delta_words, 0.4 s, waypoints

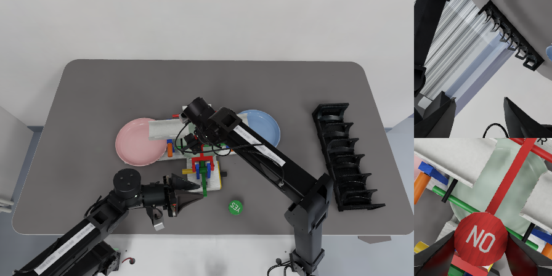R -8 725 336, -20 94 28, 82 1 57, 46. L -17 663 156, 97 20 12, -23 67 71, 44. Camera 896, 1 90 43, 100 -1 0

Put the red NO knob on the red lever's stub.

R right 1 down 1 tipaway 0 open 18 L left 32 down 8 away 8 tipnear 15 ccw 11 open 1
